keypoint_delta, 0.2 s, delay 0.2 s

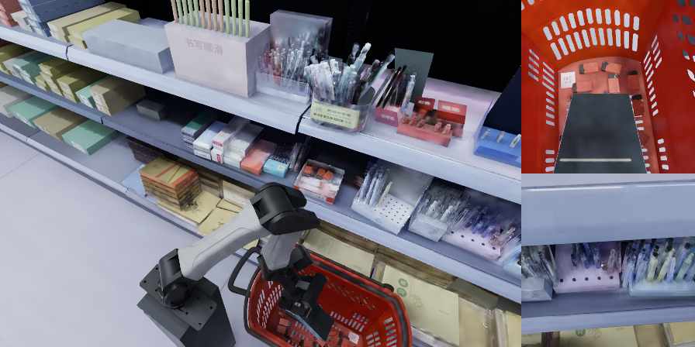R 492 475 214, 43 65 63, 84 -2 -55, 73. L 115 947 317, 55 77 -32, -55 5 -83, 65. Camera 1287, -1 73 68, 100 1 0

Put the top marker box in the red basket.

R500500500500500500500500500 L492555486486511513473519495
